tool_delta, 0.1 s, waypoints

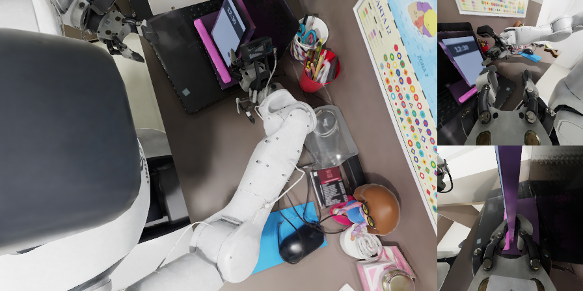R 41 897 381, -50 26 83, 86 24 44, 10. L -160 804 350, 87 0 -49, -49 -10 -87, 50. Camera 1005, 0 99 16, 100 0 0

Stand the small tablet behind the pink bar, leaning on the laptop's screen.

R500500500499499500540 L500500500499501500501
